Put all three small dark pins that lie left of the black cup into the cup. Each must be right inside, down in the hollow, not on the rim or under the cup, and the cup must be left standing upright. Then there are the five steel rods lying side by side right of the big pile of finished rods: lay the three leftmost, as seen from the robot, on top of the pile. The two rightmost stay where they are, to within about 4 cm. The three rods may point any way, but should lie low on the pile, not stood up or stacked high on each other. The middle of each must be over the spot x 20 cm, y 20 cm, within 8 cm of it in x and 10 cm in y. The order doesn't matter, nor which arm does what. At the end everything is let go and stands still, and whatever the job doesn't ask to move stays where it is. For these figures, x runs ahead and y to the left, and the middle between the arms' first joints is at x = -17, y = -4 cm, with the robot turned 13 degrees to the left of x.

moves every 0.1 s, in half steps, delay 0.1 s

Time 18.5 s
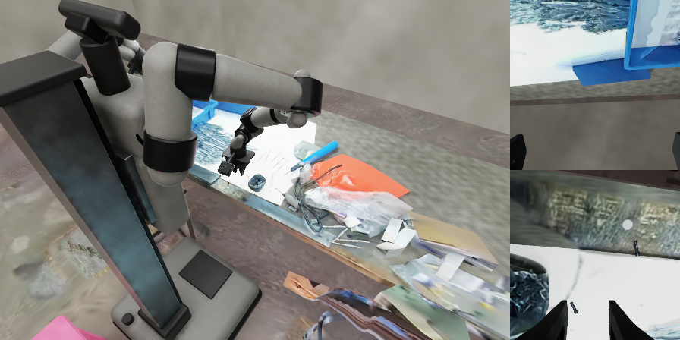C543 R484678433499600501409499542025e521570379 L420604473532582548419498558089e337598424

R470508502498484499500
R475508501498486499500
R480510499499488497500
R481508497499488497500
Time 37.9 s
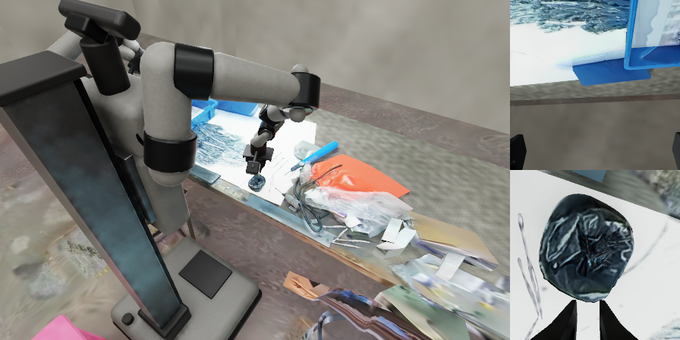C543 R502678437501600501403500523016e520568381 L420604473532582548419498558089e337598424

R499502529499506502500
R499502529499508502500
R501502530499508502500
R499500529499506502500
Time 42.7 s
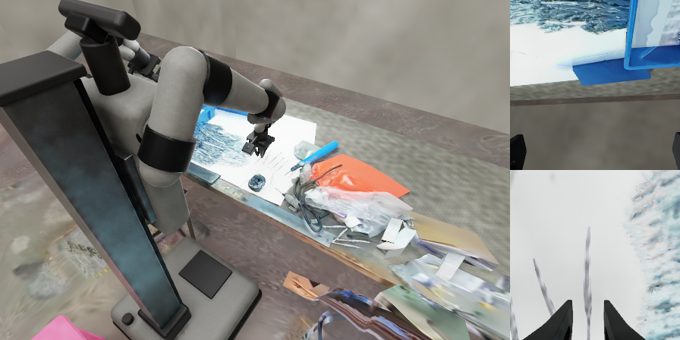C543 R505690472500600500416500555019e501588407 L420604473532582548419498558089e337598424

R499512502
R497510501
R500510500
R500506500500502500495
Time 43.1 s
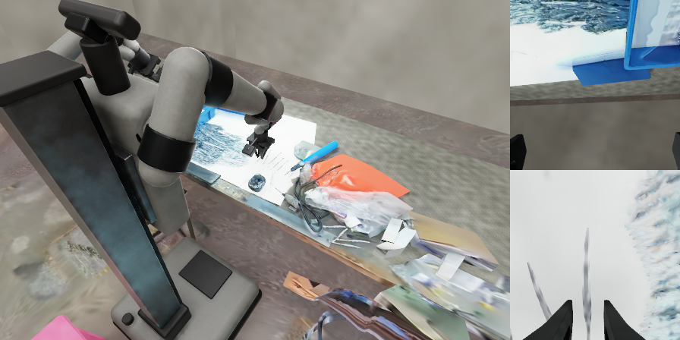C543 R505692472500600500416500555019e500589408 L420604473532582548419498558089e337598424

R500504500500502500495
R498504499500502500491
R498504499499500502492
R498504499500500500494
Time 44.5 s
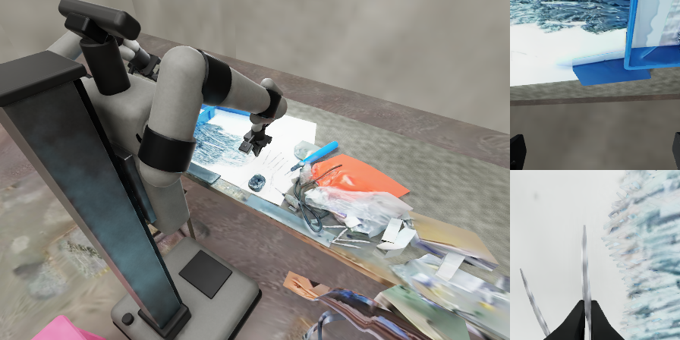C543 R502687472498600499416499555004e503587406 L420604473532582548419498558089e337598424

R521478504
R513496500
R508498497
R510496498
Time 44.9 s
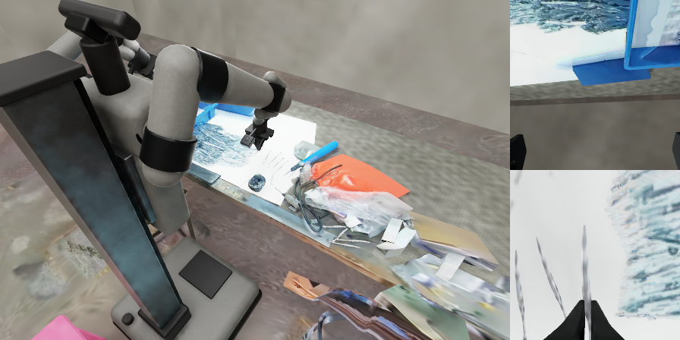C543 R504681473499600500416499555004e505583405 L420604473532582548419498558089e337598424

R509498500
R504498502
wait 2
R490498506
R479498510
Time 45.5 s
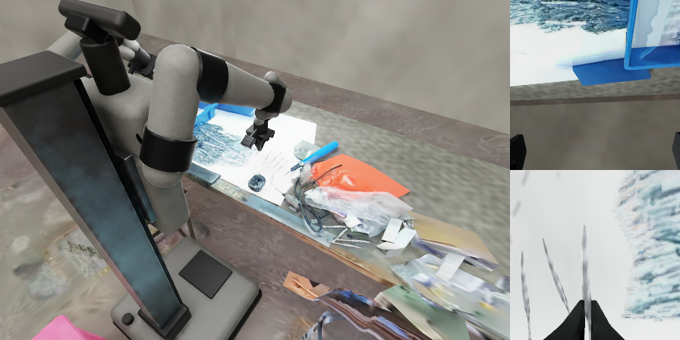C543 R505682472500600500417500555004e505583405 L420604473532582548419498558089e337598424

R469498513
R464498513
R465498511
R468498510
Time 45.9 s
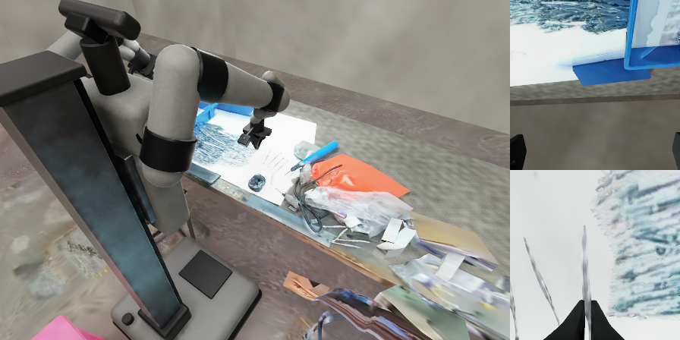C543 R501681474501600500417501556004e504583406 L420604473532582548419498558089e337598424

R464498513
R461498514
R462498512
R464498513
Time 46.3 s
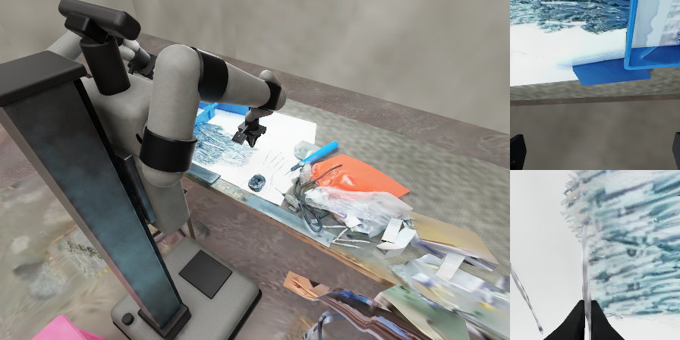C543 R496680477501600500417501556004e502583407 L420604473532582548419498558089e337598424

R476500508
R474500507
R473500509
R467500512
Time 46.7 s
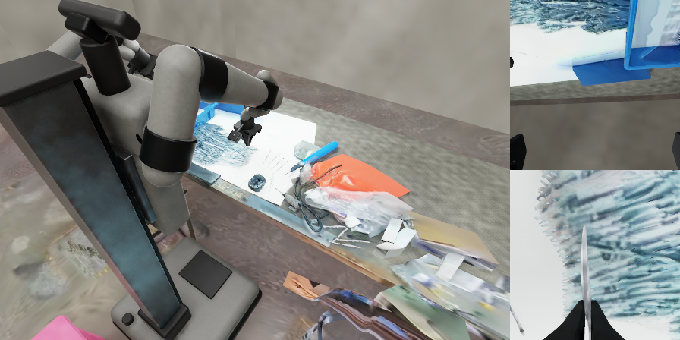C543 R492680479501600500417501555004e501583408 L420604473532582548419498558089e337598424

R460498513
R462498512
R467500512
R465500511
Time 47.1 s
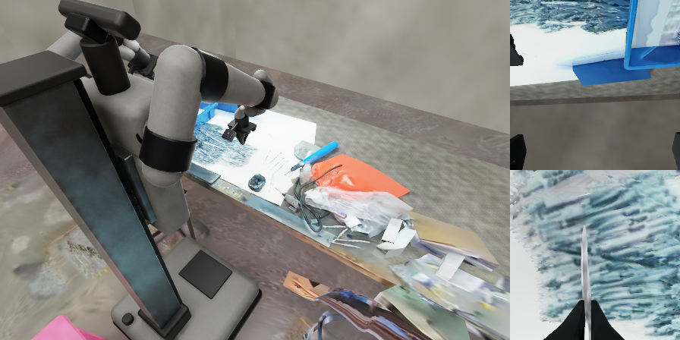C543 R486680481501600500416501555004e498584410 L420604473532582548419498558089e337598424

R472500510
R477498511
R474498511
R467498512
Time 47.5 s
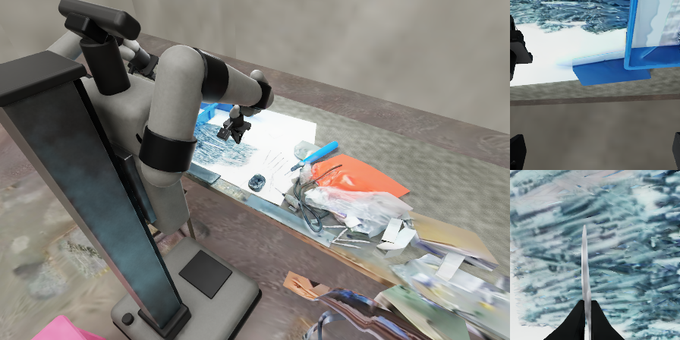C543 R481680483502600500416501555004e496584411 L420604473532582548419498558089e337598424

R466498514
R466498514
R469498513
R469498513499498502500
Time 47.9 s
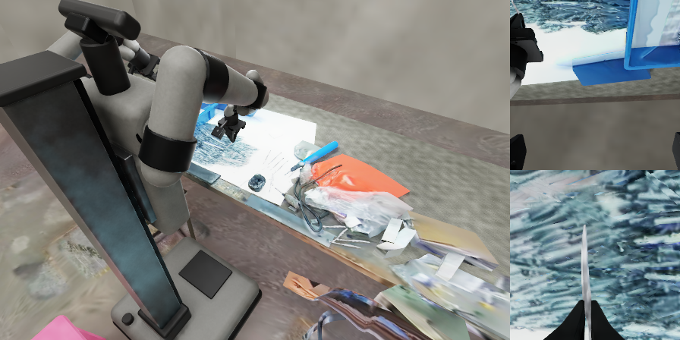C543 R475680485501600500416501555004e493585413 L420604473532582548419498558089e337598424

R474498511
R473498509
R470500510
R469498513
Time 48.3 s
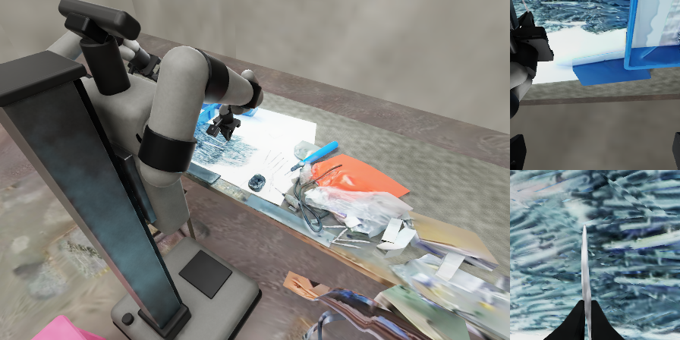C543 R470679487500600500416500555004e489586415 L420604473532582548419498558089e337598424

R467498512
R467498512
R469498511
R469498511
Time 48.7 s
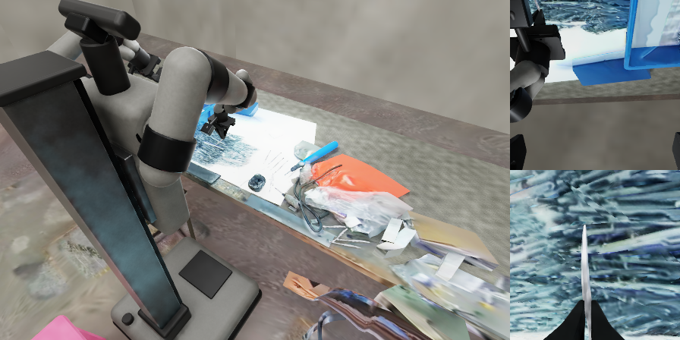C543 R464679489500600500416500554004e485586417 L420604473532582548419498558089e337598424

R473500509
R473502509
R472506510
R469508511
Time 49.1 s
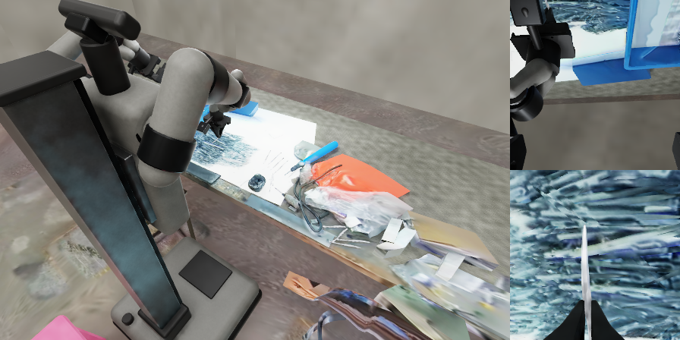C543 R460679492501600500416500555004e481587419 L420604473532582548419498558089e337598424

R464506509
R460506509e478514507
R470506505e492518503
R478516500
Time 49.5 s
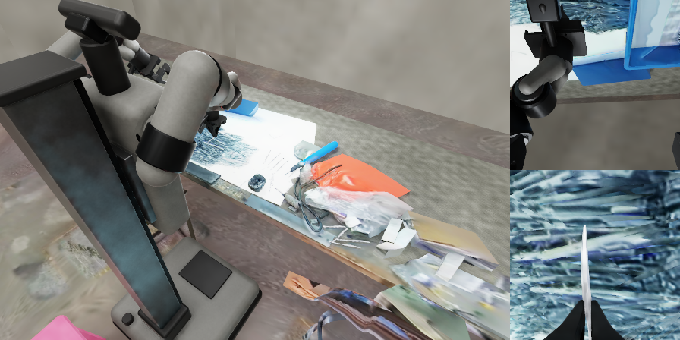C543 R455680494501600500417500556004e476589421 L420604473532582548419498558089e337598424

R479524501
R477528502
R479520496
R485514494
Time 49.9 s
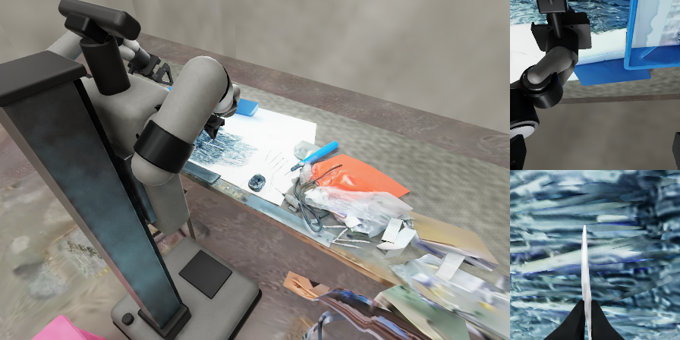C543 R453685495501600500417501556004e474594421 L420604473532582548419498558089e337598424

R489508499e504526493
R491500504502498501514e504522493
R492502498501498503507
R501504494
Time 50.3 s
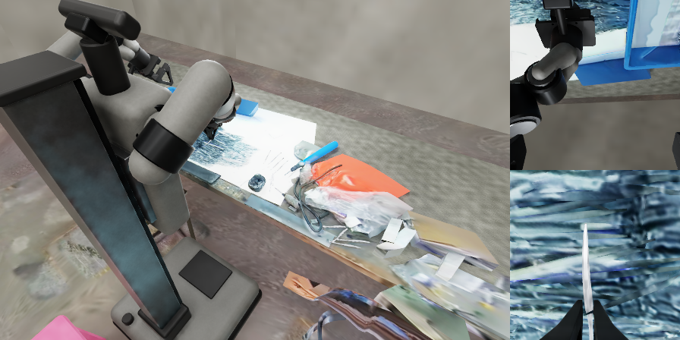C543 R451685495500600501416500555010e474598420 L420604473532582548419498558089e337598424

hold
hold
hold
hold
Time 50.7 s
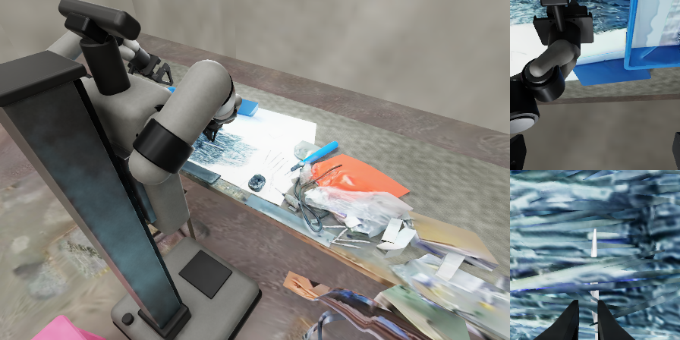C543 R451686495500600500416500554012e475598420 L420604473532582548419498558089e337598424

R500484500
R503466499
R522466500
R537478499503498495500
R540494491
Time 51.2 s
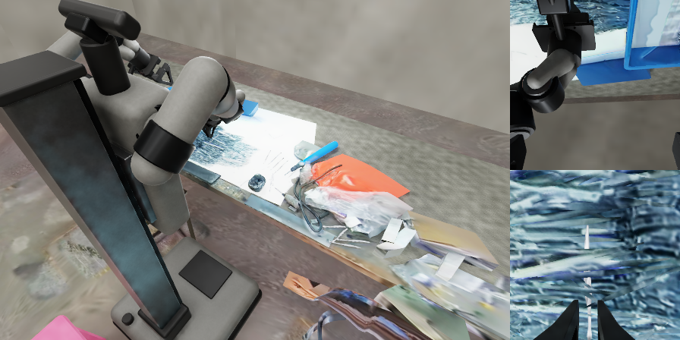C543 R451680494499600501415498553012e479597418 L420604473532582548419498558089e337598424

R537494490502498496500
R534490490
R536494491504498497515
R539498491502498496515
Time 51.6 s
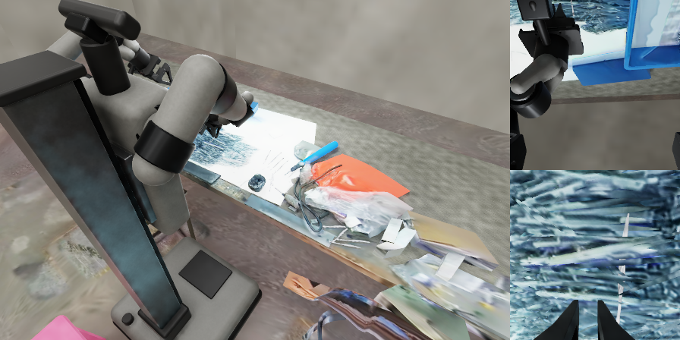C543 R457679492500600502414499551014e485598415 L420604473532582548419498558089e337598424

R535504489501500498510
R534502490501500498500
R530500490503498499500
R530500490
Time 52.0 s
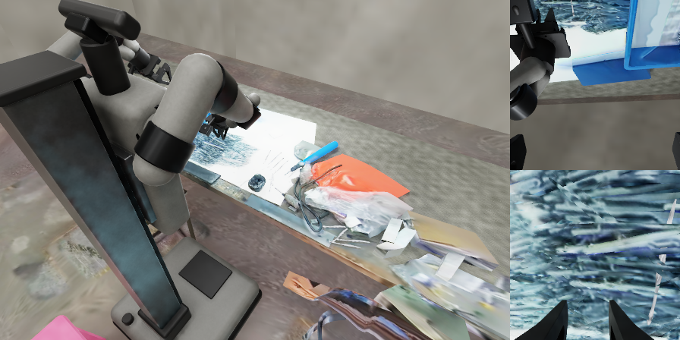C543 R463679490502600503414500551025e490598413 L420604473532582548419498558089e337598424

R531502489503496499500
R531502489
R531502489
R532500490503498499500
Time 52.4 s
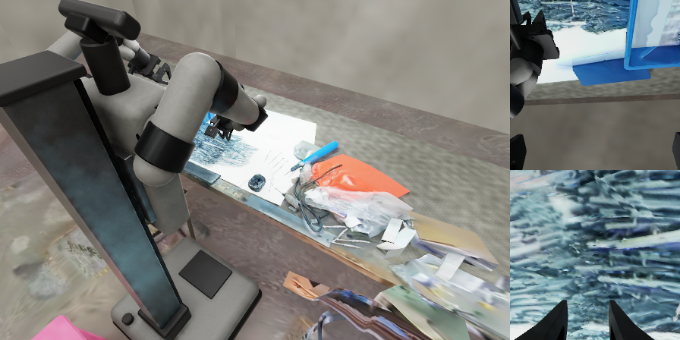C543 R469680488502600504413500550025e495598410 L420604473532582548419498558089e337598424

R530500490
R531500489501496498500
R531502489
R530500490503496499500
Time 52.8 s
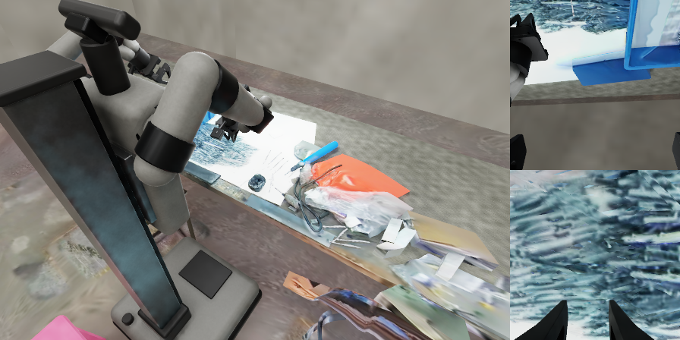C543 R474680486503600505413500548025e498598408 L420604473532582548419498558089e337598424

R530500490
R532502490501496498500
R534502490
R531500491503496499500
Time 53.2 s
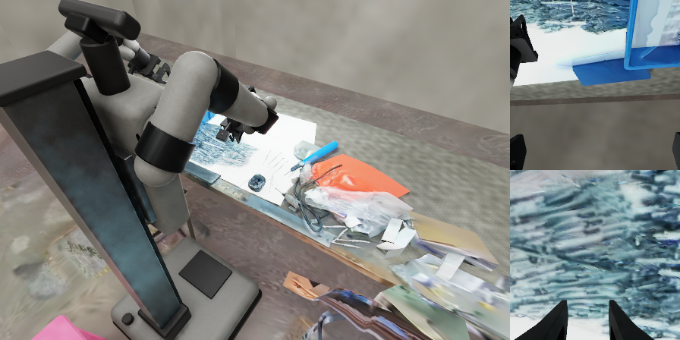C543 R479680484502600506412499547025e501597405 L420604473532582548419498558089e337598424

R534500490
R537500490504498497500
R534500490
R531500491502496496500
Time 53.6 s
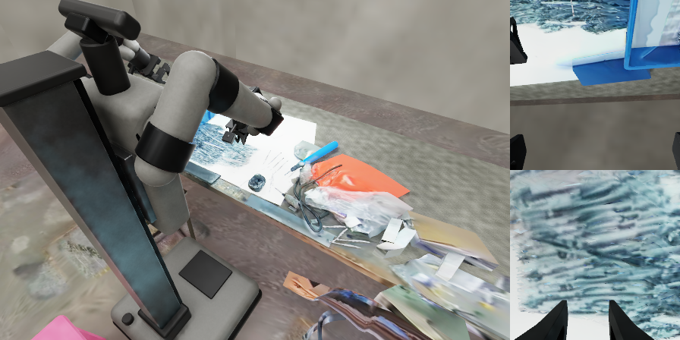C543 R485680483503600508411499546025e504597403 L420604473532582548419498558089e337598424

R532500490
R531500491503496499500
R534500490
R533500488501498498500
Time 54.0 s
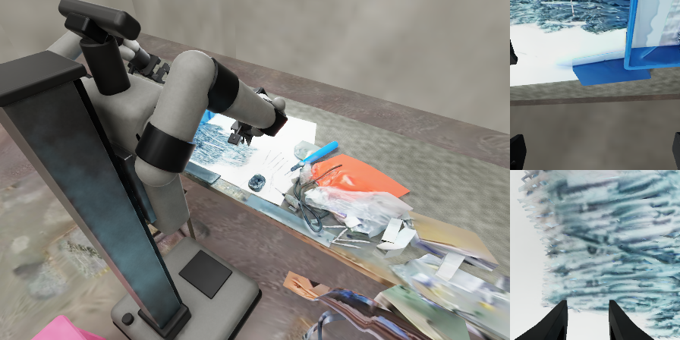C543 R491681481503600509410499544025e507596401 L420604473532582548419498558089e337598424

R532500490501496498500
R530498493
R531500491504498497500
R535498493
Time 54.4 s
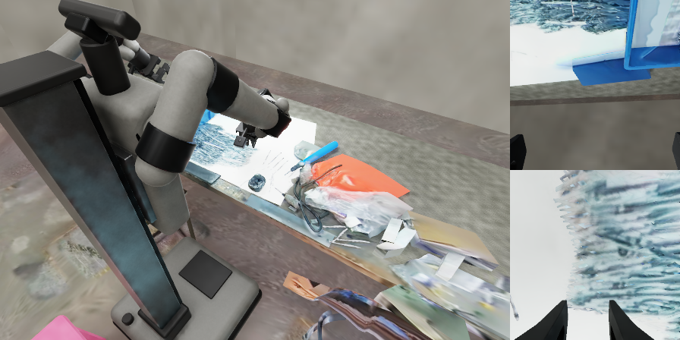C543 R496681479503599510409499541025e509595399 L420604473532582548419498558089e337598424

R537500490503498499500
R534502490503496499500
R536500491
R533498492
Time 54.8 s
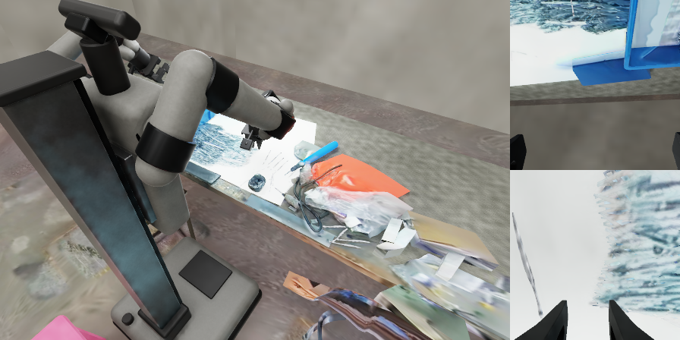C543 R502682477504599512408499540025e511595397 L420604473532582548419498558089e337598424

R530498495501498498500
R525500495
R523504494501500498500
R523506494503500499500
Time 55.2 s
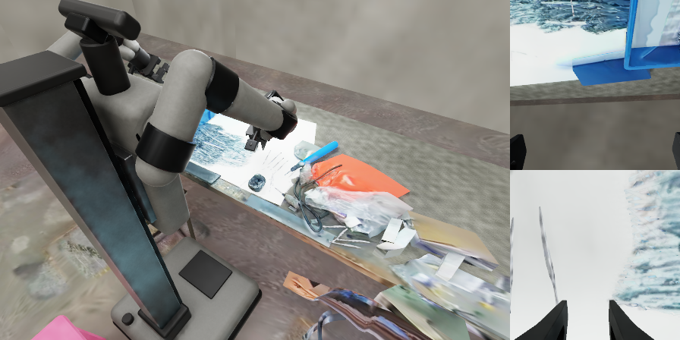C543 R505682476504599513408499538025e512594396 L420604473532582548419498558089e337598424

R523508494
R521508495501498498500
R515506497
R516506495
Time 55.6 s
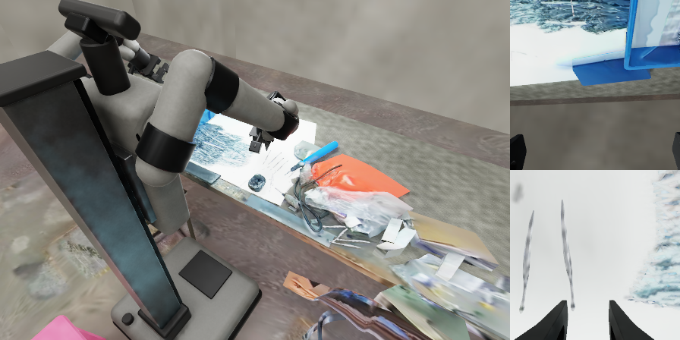C543 R509682475506599515407500537025e513594395 L420604473532582548419498558089e337598424

R513506496503500499500
R513506496
R514508494
R513506497
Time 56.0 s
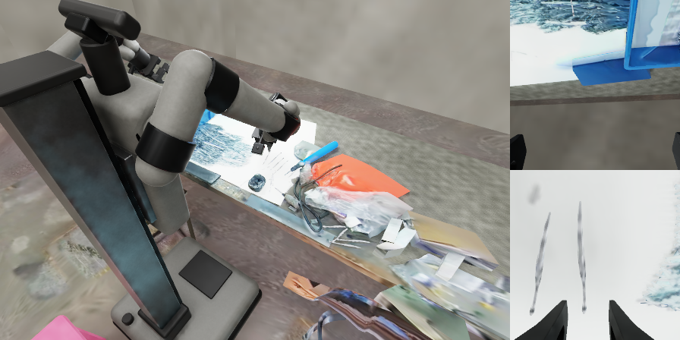C543 R511683474506599515407500536025e513594394 L420604473532582548419498558089e337598424

R511506497
R509510496
R508512497
R505512498
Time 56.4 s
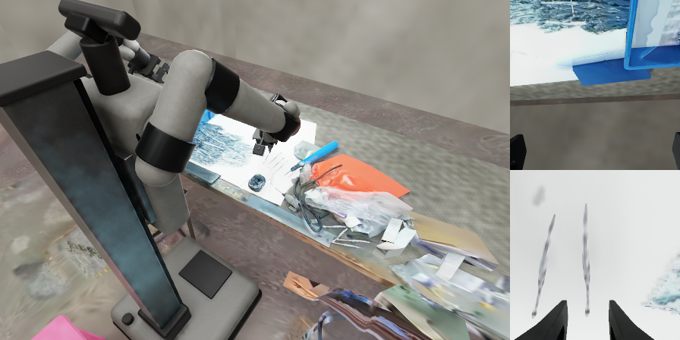C543 R512685474506599516407500536025e513595394 L420604473532582548419498558089e337598424

R504512500
R500510504
R500510504
R501506503
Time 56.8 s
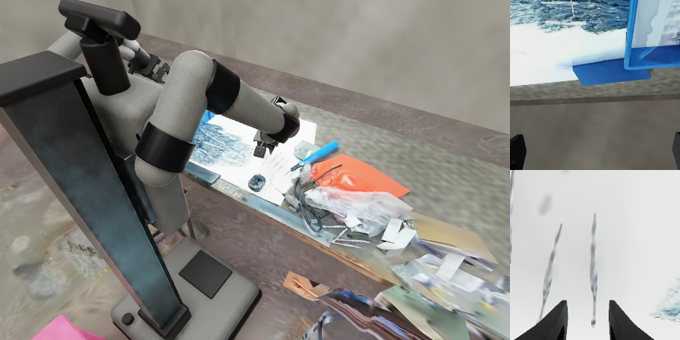C543 R513687473506599515407500536025e513596394 L420604473532582548419498558089e337598424

R501504503
R503502504
R503502504
R503500504
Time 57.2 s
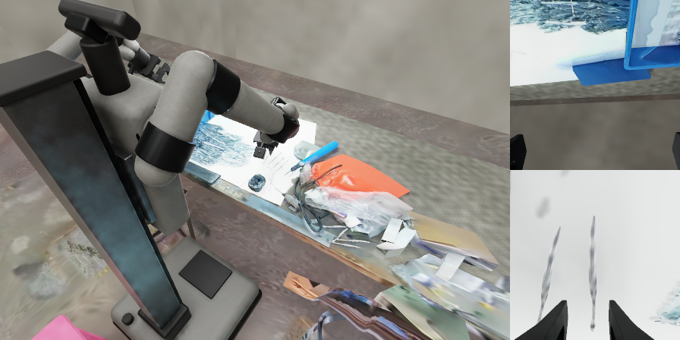C543 R513687473506599515407500536025e513596394 L420604473532582548419498558089e337598424

hold
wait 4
R497508501
R496516503
R495520502
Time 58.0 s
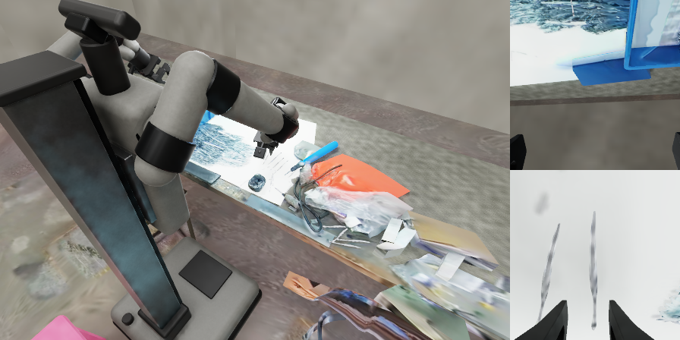C543 R513688474506599516407500537025e512597395 L420604473532582548419498558089e337598424

R496516500
R497512501
R499510502
R500508500
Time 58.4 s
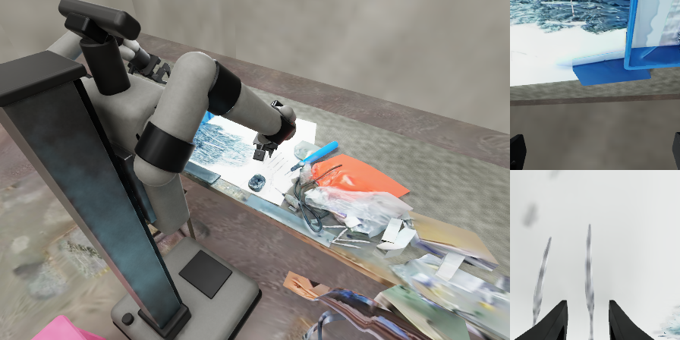C543 R513691474506599515407500537025e511598396 L420604473532582548419498558089e337598424

R498508499
R500504500500500500495
R498504499500500500495
R498504499500500500490
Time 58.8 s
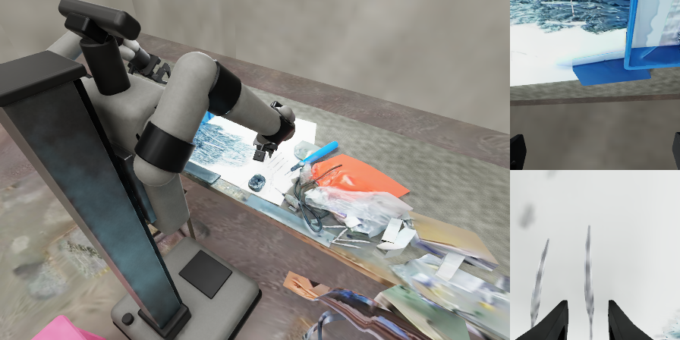C543 R513692474506599516407500537023e510598396 L420604473532582548419498558089e337598424

R496504498500500500490
R495504497500500500491
R495504497499500502493
R496502498500500500494
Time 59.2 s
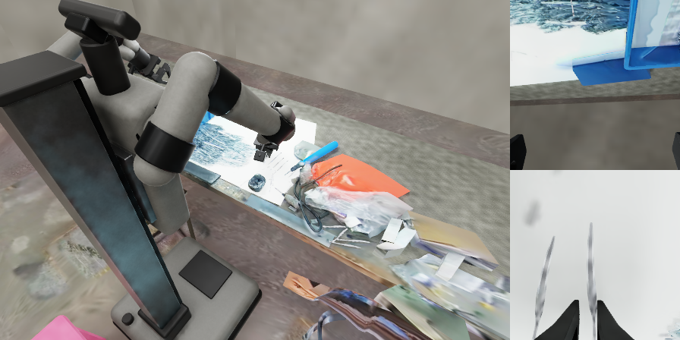C543 R514692474507598516407501537009e510598396 L420604473532582548419498558089e337598424

R492502498499500502495
R494504499
R494504499
R492504498
R492486498499498502505
R492466498
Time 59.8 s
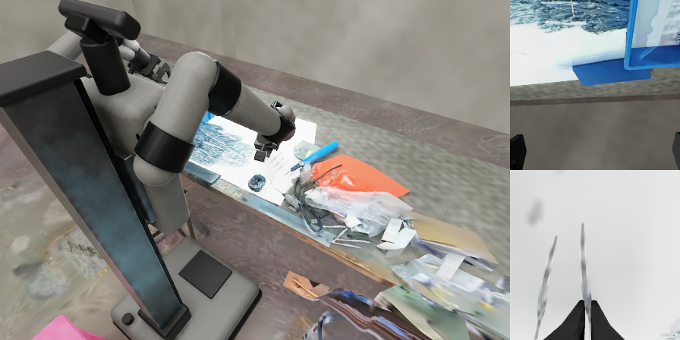C543 R514692474507598516407500537004e511598396 L420604473532582548419498558089e337598424

R497440501
R507430495
R513452497
R509482496
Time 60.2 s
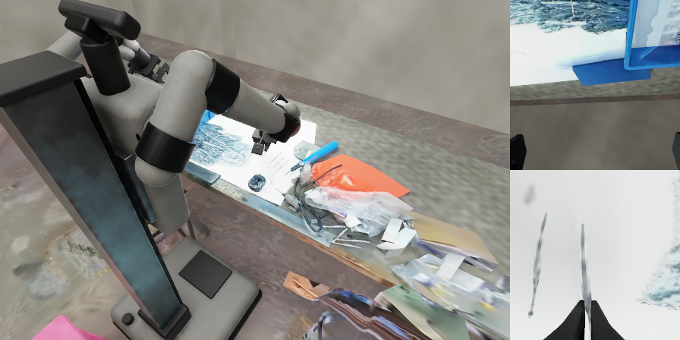C543 R512682475505598517407498538004e513595394 L420604473532582548419498558089e337598424

R504498493
R500504491
R502502492
R500500496
